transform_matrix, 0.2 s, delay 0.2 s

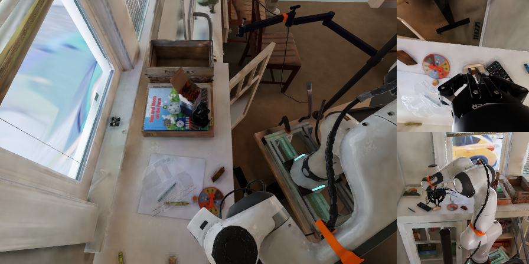R 511 102 43, 0 0 -100, 29 96 0, 16. Camera 555 57 744, -15 -42 -89, -94 33 0
matrix: -0.958 0.285 -0.004 0.511 0.285 0.958 0.002 0.102 0.005 0.001 -1.000 0.043; gripper: 0.016

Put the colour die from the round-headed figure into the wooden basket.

matrix: -0.951 0.309 -0.003 0.502 0.309 0.951 0.002 0.081 0.004 0.001 -1.000 0.092; gripper: 0.000
